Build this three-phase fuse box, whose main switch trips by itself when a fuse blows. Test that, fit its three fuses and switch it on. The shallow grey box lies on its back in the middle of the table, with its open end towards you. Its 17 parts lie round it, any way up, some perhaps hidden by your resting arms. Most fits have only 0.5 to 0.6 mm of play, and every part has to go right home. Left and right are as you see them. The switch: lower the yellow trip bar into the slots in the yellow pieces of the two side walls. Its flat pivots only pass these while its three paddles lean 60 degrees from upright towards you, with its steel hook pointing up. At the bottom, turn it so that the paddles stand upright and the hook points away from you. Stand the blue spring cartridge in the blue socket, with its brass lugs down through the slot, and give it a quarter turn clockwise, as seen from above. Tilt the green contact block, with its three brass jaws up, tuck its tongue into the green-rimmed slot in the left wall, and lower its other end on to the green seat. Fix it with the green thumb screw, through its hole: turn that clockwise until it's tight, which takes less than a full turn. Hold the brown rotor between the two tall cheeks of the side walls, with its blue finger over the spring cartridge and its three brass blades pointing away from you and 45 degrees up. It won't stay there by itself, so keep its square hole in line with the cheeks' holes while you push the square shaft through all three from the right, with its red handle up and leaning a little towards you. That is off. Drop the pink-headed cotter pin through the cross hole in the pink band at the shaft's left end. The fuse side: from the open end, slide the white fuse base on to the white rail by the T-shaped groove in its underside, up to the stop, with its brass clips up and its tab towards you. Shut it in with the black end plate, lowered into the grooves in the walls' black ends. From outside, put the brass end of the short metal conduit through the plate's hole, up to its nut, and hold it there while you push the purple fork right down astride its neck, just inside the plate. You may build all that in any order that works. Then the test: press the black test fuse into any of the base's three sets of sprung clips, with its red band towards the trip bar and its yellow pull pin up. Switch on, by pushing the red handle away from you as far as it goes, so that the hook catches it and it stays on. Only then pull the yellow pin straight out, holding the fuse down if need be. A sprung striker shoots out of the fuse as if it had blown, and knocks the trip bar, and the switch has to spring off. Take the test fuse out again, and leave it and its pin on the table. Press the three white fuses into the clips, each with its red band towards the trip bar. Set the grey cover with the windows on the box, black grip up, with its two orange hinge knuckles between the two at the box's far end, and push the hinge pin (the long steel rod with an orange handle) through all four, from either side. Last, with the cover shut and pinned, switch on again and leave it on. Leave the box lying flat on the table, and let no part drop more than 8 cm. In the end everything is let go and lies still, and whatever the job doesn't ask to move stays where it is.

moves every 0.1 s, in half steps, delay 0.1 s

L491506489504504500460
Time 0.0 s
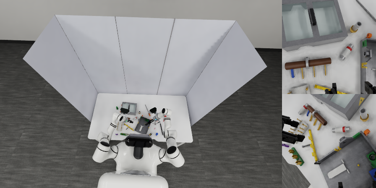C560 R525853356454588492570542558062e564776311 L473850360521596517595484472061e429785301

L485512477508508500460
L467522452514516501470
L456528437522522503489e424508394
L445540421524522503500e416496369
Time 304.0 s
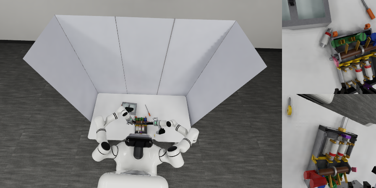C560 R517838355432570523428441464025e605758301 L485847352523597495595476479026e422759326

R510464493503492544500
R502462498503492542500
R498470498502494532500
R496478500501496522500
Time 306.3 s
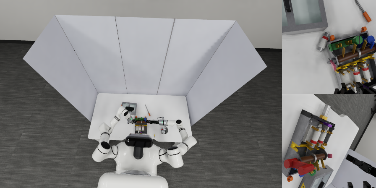C560 R520828355410540520456423454025e600772292 L486846353524597497594476477026e432775317

L487506485494494502500
L491508485494498500500
L487506491
L492504492
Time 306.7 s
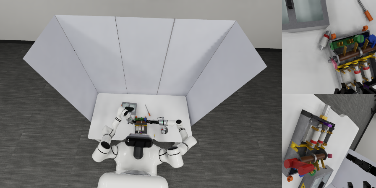C560 R520828355410540520456423454025e600772292 L486847352524597496595476478026e438779313

L494502496
L494500502
L496500502
hold
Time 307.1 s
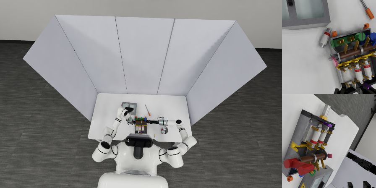C560 R520828355410540520456423454025e600772292 L485847351524597495595476479026e440780312

hold
hold
hold
L494506496506502498500
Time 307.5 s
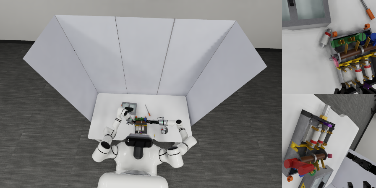C560 R520828355410540520456423454025e600772292 L485847352524597495595476479026e440781311

L487510491514504493500
L475520483523508487507
L467526478533512482507e412536397
L461534482543514481495e396526368
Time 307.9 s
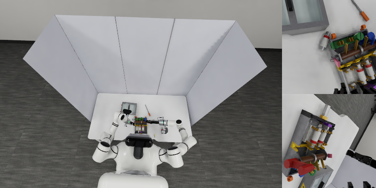C560 R520828355410540520456423454025e600772292 L482849350531595507591473470029e433786299

L457538491551518479491
L460540504555514481494
L463542514557510481500
L473542522549508483500e458476430
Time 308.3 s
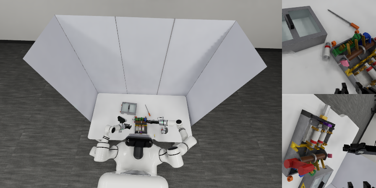C560 R520828355410540520456423454025e600772292 L475857351547580537581478445023e418789272

L472544528539500488500e459478482
L486536535534500492500
L486538535526498492500
L496532534523498491500
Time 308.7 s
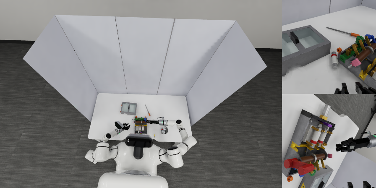C560 R520828355410540520456423454025e600772292 L471865356554563556575493435023e414786266

L504530534521496489500
L509522523513496489500
L511512517510498491500
L505504510506500496500
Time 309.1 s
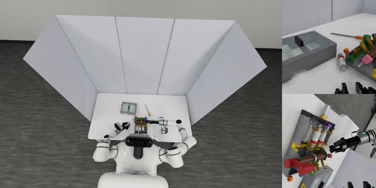C560 R520828355410540520456423454025e600772292 L470871362556552564575500434023e426791270

L506500504
L502498504
hold
hold
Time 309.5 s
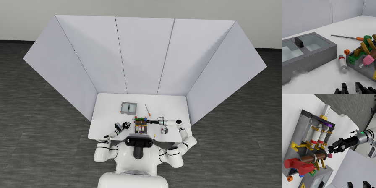C560 R520828355410540520456423454025e600772292 L471872362557550565575500434023e427792272

hold
L509494511
L519490523
L532494532502500500500
L536502538
L530508532
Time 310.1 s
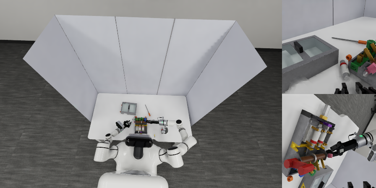C560 R520828355410540520456423454025e600772292 L475871367557550565576500435023e429792275

L524512527
L517514519
L517508515e502496528
L513506511e499496522
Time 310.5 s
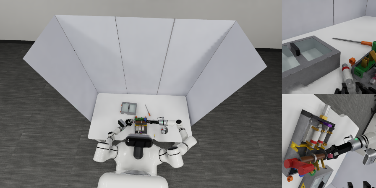C560 R520828355410540520456423454025e600772292 L479873372557550566576500435023e433792283

L507508510
L507506510
L510502507
L506500506500500500484
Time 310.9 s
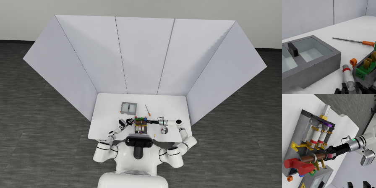C560 R520828355410540520456423454025e600772292 L480875374557550566576500435023e434791287

L502500502500500500484
L500500500500500500491
L500500500500500500493
L500500500500500500493
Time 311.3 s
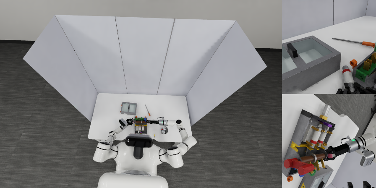C560 R520828355410540520456423454025e600772292 L481875375557550566576500435015e434791288

L500500500500500500493
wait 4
L500484500
L500466500
L492462498
L488460501504502500490
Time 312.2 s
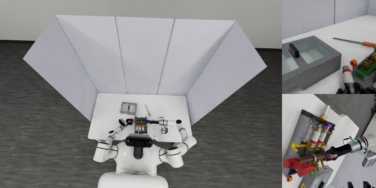C560 R520828355410540520456423454025e600772292 L480871374556550566576499435015e431792283

L459496484502502506490
L439514478504502508490
L437510454502502504490
L442496431500504500490
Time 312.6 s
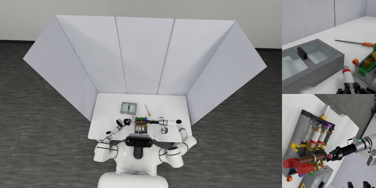C560 R520828355410540520456423454025e600772292 L472869371556550566575503434015e425791277

L452486409498508498490e448482427
L460478400496508498490e449476421
L473480413496506498490
L482488427498506498490
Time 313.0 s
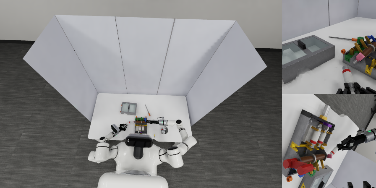C560 R520828355410540520456423454025e600772292 L463866354560550563572501431015e417788264

L505498456498506498490
L519508483498504498490
L537516514
L542528532
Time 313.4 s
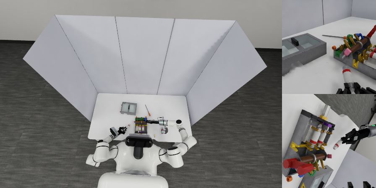C560 R520828355410540520456423454025e600772292 L464866347562550560570499428015e416786260

L532526528
L517524515
L506514506
L504500504
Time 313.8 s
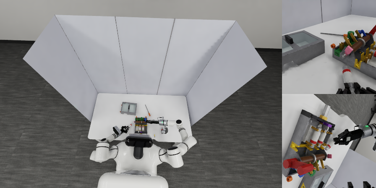C560 R520828355410540520456423454025e600772292 L469872351562550560570499428015e421789267

hold
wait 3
L500506500502500502490
L500514500
L502514500502500502490
